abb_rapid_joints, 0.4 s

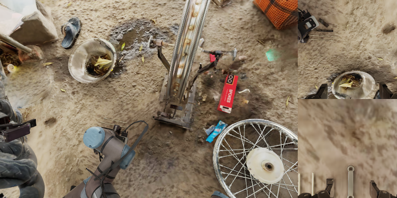R joints -24 -113 -109 -49 90 -20, 345 155 27, 0 0 -100, -100 6 0, 63. L joints -44 -53 -110 -86 72 42, 366 367 421, 47 3 -88, -2 100 2, 87. Camera 364 -80 845, 28 11 -95, 15 -99 -8
T_ROB_R: MoveAbsJ [-23.7,-112.5,-108.8,-49.3,90.0,-19.6], vmax, fine, tool0;
T_ROB_R: g_MoveTo 62.7;
T_ROB_L: MoveAbsJ [-43.9,-53.0,-109.6,-86.4,71.7,42.3], vmax, fine, tool0;
T_ROB_L: g_MoveTo 87.0;

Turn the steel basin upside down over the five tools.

T_ROB_R: MoveAbsJ [-23.7,-111.0,-108.0,-51.7,90.0,-19.6], vmax, fine, tool0;
T_ROB_R: g_MoveTo 87.6;
